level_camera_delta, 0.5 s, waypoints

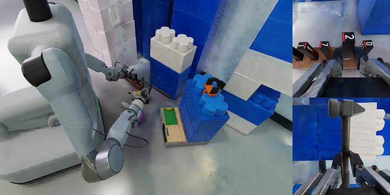R 30 730 671, 48 1 88, -3 -100 3, 14. L -97 911 953, 54 65 54, 71 -1 -70, 18. Camera 1022, 0 79 62, 100 0 0

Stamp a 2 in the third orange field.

R500500500500500500486 L504524506500500500482
